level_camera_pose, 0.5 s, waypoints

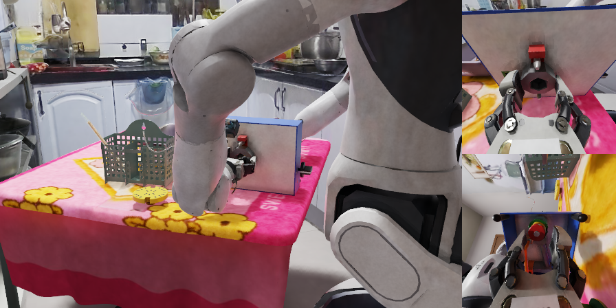R 15 309 1149, -71 -7 -71, -2 100 -8, 46. L 28 306 1025, 37 0 93, 93 0 -37, 61. Camera 395, 0 28 96, 100 0 0
R504577537429493429498600492046 L507577506537500593593500463061

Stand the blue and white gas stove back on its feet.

R507573547430508429501599511052 L507577506537500593593500463020
